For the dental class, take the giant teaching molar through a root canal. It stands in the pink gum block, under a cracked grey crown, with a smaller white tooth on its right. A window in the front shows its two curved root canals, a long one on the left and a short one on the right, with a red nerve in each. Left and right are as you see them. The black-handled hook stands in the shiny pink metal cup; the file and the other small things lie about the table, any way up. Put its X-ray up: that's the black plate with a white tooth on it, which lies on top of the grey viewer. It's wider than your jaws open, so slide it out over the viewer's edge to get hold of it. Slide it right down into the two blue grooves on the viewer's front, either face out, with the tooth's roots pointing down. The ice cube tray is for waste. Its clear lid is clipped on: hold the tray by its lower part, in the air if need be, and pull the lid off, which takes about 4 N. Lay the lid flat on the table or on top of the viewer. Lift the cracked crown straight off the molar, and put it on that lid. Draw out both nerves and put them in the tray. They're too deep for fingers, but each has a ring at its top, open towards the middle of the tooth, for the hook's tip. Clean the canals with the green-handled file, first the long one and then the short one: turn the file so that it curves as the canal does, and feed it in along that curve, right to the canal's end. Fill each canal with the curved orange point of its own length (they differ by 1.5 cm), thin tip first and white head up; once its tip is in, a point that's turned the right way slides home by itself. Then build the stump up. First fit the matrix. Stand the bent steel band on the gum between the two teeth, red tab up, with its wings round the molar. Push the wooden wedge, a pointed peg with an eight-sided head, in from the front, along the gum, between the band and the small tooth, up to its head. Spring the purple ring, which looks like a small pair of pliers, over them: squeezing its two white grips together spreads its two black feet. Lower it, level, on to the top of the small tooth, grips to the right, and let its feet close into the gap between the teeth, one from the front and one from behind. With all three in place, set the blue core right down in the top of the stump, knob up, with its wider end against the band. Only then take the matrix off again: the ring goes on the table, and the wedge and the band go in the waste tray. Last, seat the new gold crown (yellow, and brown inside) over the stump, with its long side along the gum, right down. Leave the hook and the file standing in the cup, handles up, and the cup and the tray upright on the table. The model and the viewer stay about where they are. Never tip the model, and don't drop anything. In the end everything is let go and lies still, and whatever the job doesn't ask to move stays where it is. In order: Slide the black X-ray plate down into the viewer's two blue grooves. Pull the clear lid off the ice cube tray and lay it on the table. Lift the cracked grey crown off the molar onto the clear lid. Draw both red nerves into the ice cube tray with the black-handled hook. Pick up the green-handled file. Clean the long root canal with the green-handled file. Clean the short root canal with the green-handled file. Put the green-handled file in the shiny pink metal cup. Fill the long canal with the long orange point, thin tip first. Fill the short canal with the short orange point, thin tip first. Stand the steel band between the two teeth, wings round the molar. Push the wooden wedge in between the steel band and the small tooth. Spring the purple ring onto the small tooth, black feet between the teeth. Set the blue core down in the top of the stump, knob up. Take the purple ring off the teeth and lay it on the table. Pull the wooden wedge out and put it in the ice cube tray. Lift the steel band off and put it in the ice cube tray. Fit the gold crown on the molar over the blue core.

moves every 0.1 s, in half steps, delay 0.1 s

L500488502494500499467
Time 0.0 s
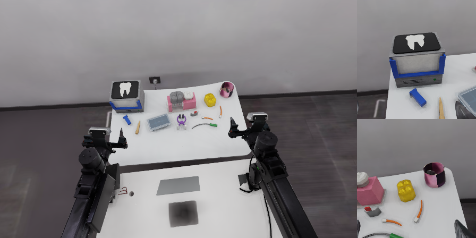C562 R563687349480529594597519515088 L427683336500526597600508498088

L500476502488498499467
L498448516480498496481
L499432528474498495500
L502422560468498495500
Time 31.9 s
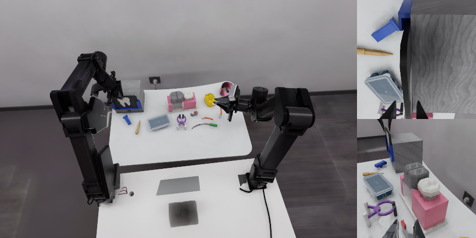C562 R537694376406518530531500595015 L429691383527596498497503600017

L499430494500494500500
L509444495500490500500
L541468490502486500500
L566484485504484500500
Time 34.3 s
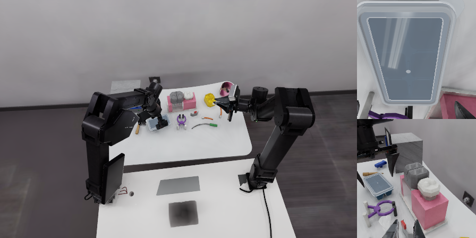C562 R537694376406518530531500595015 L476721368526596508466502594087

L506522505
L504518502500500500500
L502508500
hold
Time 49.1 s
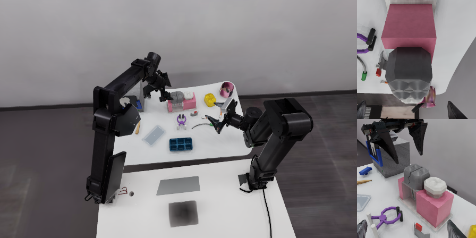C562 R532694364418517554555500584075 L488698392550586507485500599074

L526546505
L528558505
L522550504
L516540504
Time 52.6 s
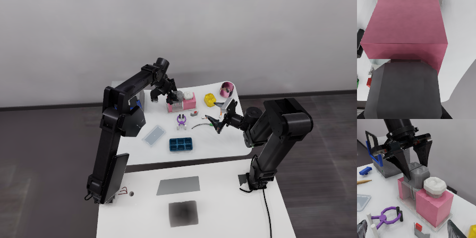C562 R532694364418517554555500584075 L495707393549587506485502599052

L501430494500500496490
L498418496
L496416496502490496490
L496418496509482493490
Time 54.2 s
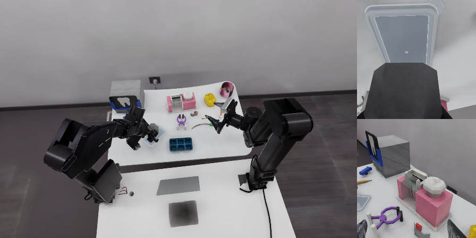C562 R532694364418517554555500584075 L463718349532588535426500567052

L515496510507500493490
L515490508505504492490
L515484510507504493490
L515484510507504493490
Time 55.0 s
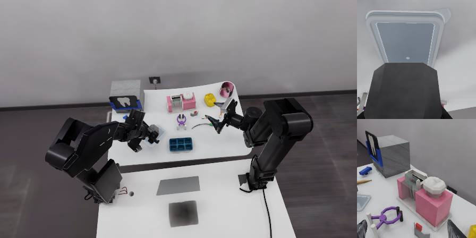C562 R532694364418517554555500584075 L464718350534586537425501566052

L504494502
L504496500
hold
hold
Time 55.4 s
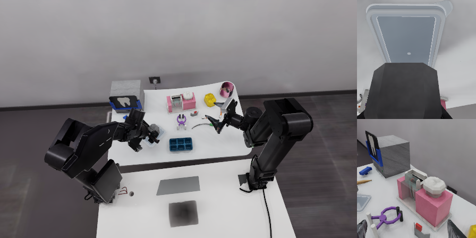C562 R532694364418517554555500584075 L465717350535586537426501567052

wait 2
L502516504502500500490
L503532506504500500490
L502540504
L500538502
L498530502
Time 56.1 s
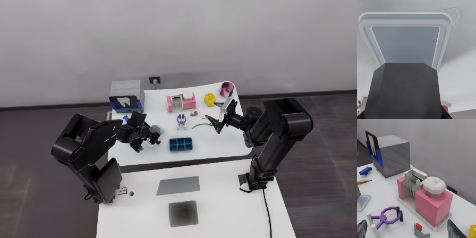C562 R532694364418517554555500584075 L465723351536585538426501568052

L496524500500498502490
L496512500
L496506500
L496504500
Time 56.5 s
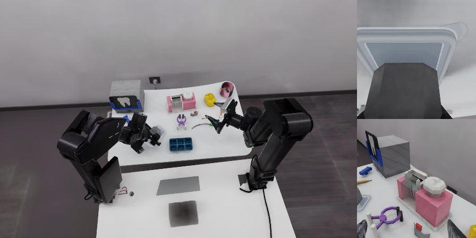C562 R532694364418517554555500584075 L465726351536585538426501568052

L496504500
L496504500
L496504500
L496504500
L498504498
hold
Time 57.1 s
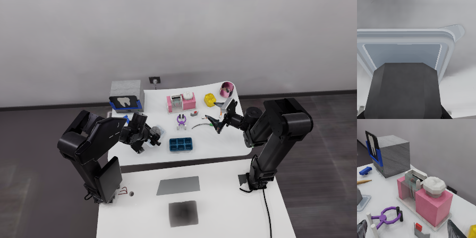C562 R532694364418517554555500584075 L465726351535586538426500567052

hold
hold
hold
R507506507496510500460 L500500500500500500516
R515512516492520497460 L500500500500500500516
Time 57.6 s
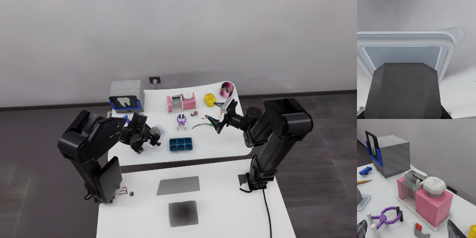C562 R532694364418517555555500583069 L465726351535586538426500567052

R527516531488532497472 L498500498498500500514
R536520542486540497491 L497502494
R549530553481554494500 L489492485496500502500
R558538560477564494500 L484480478496502502500
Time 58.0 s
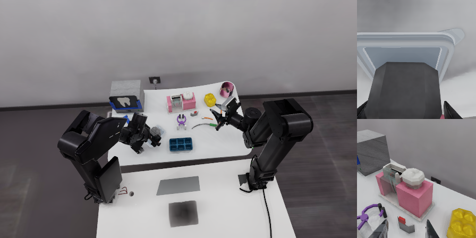C562 R538698371434524571574504567035 L464726350534586538426500567067

R570544565475576491500 L483456474
R575544570475582489500 L483440472498506502500
R574544566477578490500 L490444481504522502500
R573542558479574490500 L495458487510536505500
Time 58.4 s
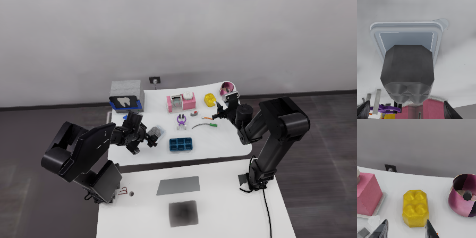C562 R550705384475539589597504526035 L462715347535585538429498570067

R562534544483562492500 L502462496521556508500
R553526535487552493500 L506458505529570511500
R536516524490536495500 L507454513537578514500
R522510516494522497500 L508452519541582516500
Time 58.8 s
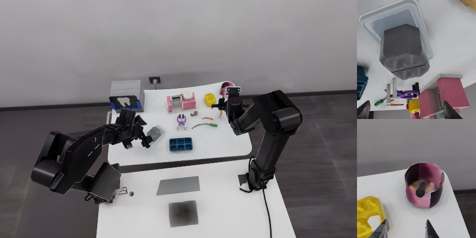C562 R559709391506547588600499494035 L462708348544582537460482590067

R509504507498510498500 L508454523545582517500
R504500502 L507454527547580517500
L507456529549578515500
L509456531553576515500
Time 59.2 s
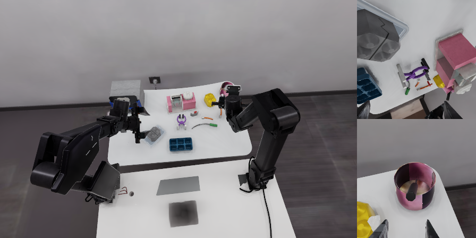C562 R560710392509547588600499490035 L464700353553577536502457590067

L507458533557574516500
L505458535561572514500
L503460534563568514500
L503460532567568515500
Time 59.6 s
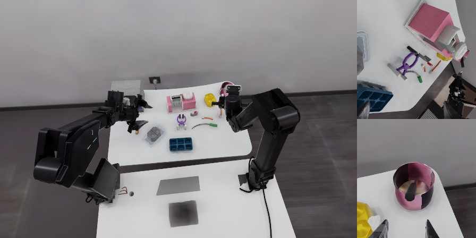C562 R560710392510547587599498490035 L464692360563569536545430555067

L499462532569564517500
L497464532571562515500
L493468529575560516500
L493470529577560516500
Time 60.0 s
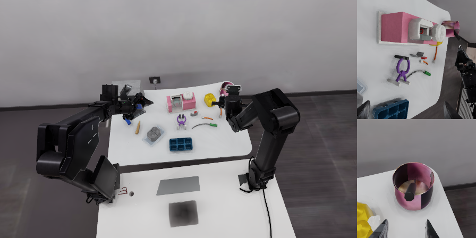C562 R560710392510547587599498489035 L463687365570561538564424503067

L491472527579556518500
L489472525579554516500
L488476523581552516500
L486478523583550516500
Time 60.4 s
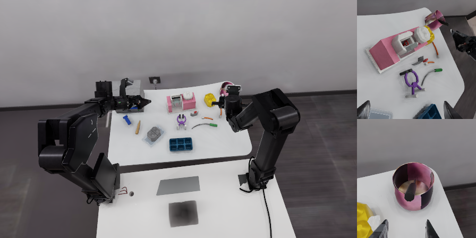C562 R560710392510547587599498489035 L460684370576551540565442450067

L484480520583546518500
L482482518585544519500
L484486515575538516500
L487490511565532513500
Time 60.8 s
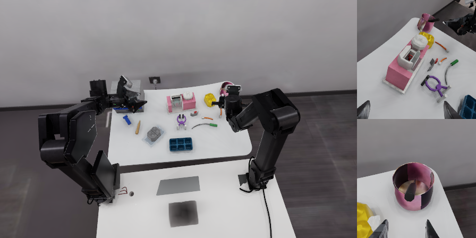C562 R560710392510547587599498489035 L456684373581541541552482417067

L491492505543520508500
L496494504528514505500
L500494500514508501500
L502494498506504499500
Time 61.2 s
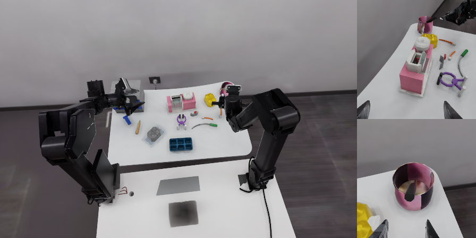C562 R560710392510547587599498489035 L454684374583538542545501411067

L502492498
L502492498
L502492498
L500492500
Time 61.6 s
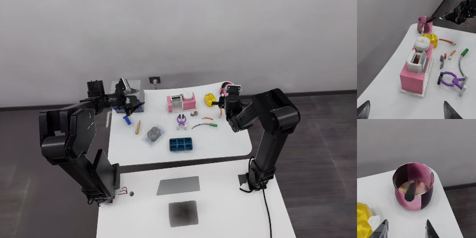C562 R560710392510547587599498489035 L454684374583537542544501410067

L500494500
L500496500
hold
hold
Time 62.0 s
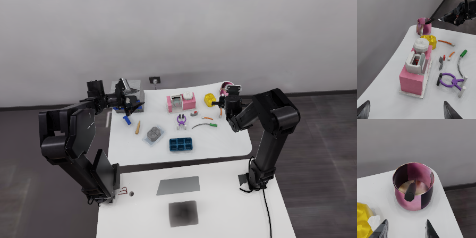C562 R560710392510547587599498489035 L455683374583536541544501410067

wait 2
R501504514
R503508528502498500500
R506520541
R505526547
R502522540
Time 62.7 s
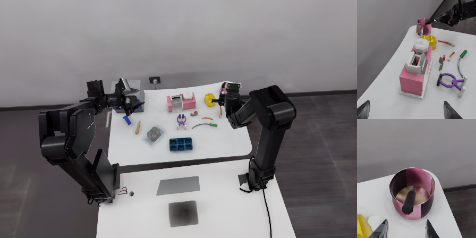C562 R561713399511547588599499489035 L455683374583536541544501410067

R503518530
R502514522
R500510520
R499506510
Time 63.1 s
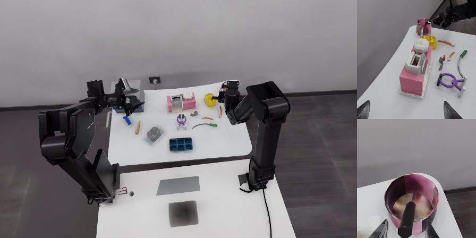C562 R562715404510547588599499489035 L455683374583536541544501410067

R500502502500500500500
R500502500498500500465
R498502500498498500465
R498502498500498500479
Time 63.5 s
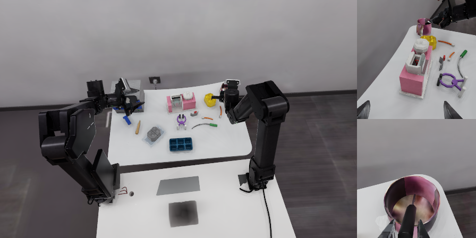C562 R562716404511547588599499489012 L455683374583536541544501410067

R498502500500498500489
R498500500500498500489
R500500500500500500489
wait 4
R499490494498500500490
R499478486496500500490
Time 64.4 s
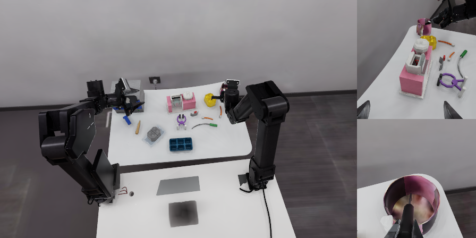C562 R562715404510547587599499489012 L455683374583536541544501410067

R497458486
R497446488
R497432488
R497424486498500504490
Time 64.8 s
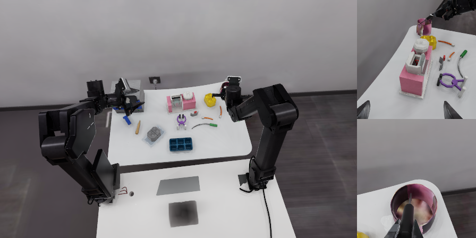C562 R561704402509548587600499490012 L455683374583536541544501410067

R487430493490504515490
R478438500485508527490
R444460513474512538490
R419476522467518545490
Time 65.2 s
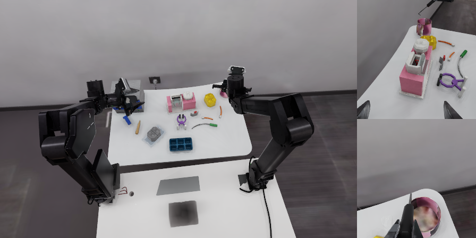C562 R556690403506554584598512486012 L455683374583536541544501410067

R391486521463524549490
R382492514461528548490
R376492496457536546490
R377490482453542546490
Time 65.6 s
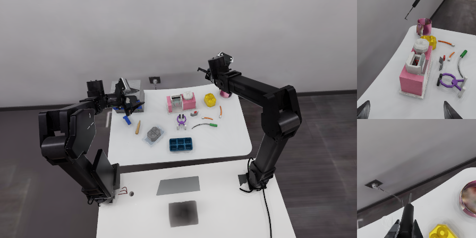C562 R531685408497571570587536467012 L455683374583536541544501410067

R382494454452550541490
R390498433448556537490
R410506413451560527490
R431510403456560518490
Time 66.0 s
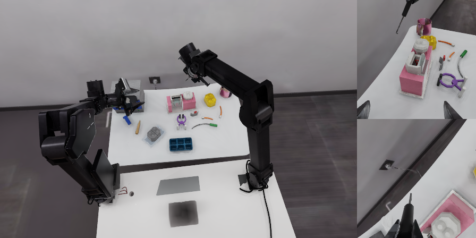C562 R506681399496587549562541433012 L455683374583536541544501410067

R457514409465554509490
R474514421474546503490
R489512449484532500490
R495508469492520499490
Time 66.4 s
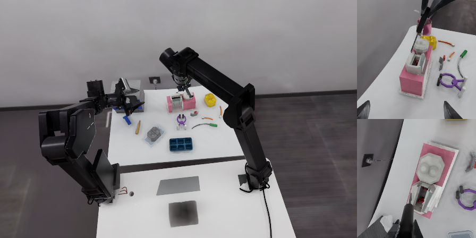C562 R497683386503594534539530413012 L455683374583536541544501410067

R501504486496510500490
R505502494498506498490
R506502497
R506500497
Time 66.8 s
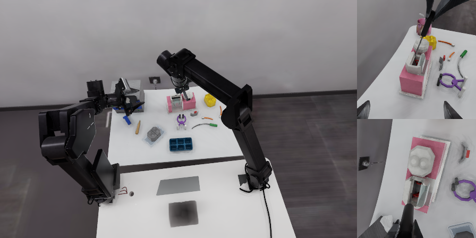C562 R497683385503594533535530411012 L455683374583536541544501410067

R507502495
R507502495
R506502497
R504500498
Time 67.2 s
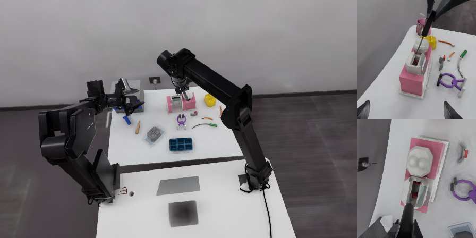C562 R497683384504594533535529411012 L455683374583536541544501410067

hold
hold
hold
hold
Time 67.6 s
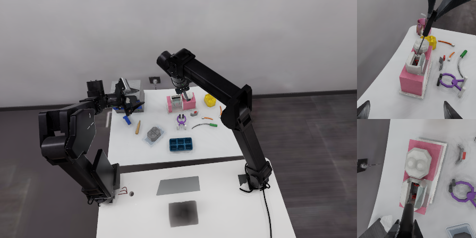C562 R498683384505594533535529411012 L455683374583536541544501410067

R494504501500492496490
R488510501501486494490
R488522503500490496490
R489528507
R491536509
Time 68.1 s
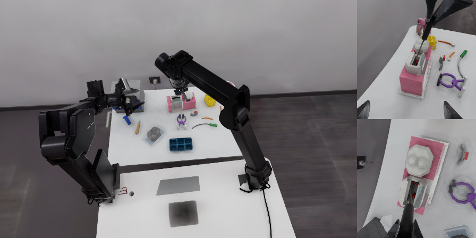C562 R496686384506594533539528413012 L455683374583536541544501410067

R493538509
R493530507
R495522506
R498516504
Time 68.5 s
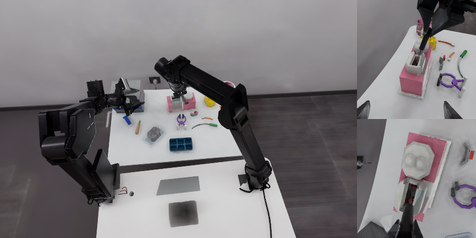C562 R495692385506594533539528413012 L455683374583536541544501410067

R500510504
R500504504
hold
hold
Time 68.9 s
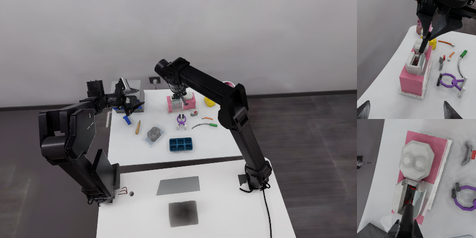C562 R495694385506594533539528413011 L455683374583536541544501410067

hold
R496498498498500500490
R493494493
R491494491
R491494491
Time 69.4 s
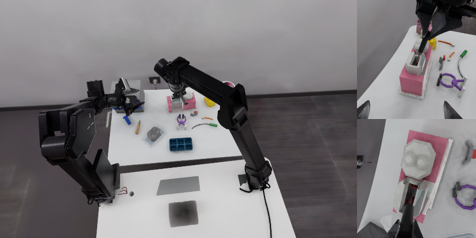C562 R494693385506594533540528413011 L455683374583536541544501410067

R493496493
R496498496
hold
R500500498
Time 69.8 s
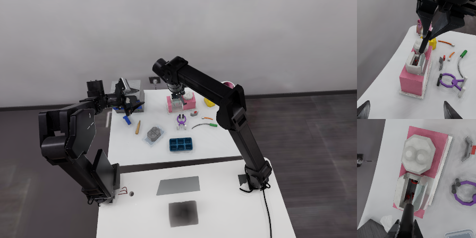C562 R493692384506594533540528413011 L455683374583536541544501410067

R500496500500500504490
R502492500499500506490
R506484503499500510490
R506476503499498512490
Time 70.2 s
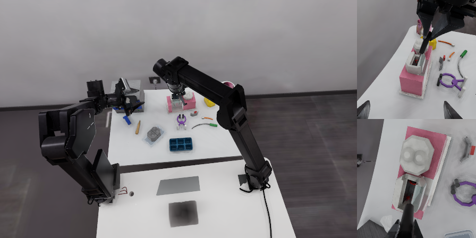C562 R494692384504595532539528412011 L455683374583536541544501410067

R508476503499498512490
R510478503499498512490
R512476503499498514490
R514474503499498514490
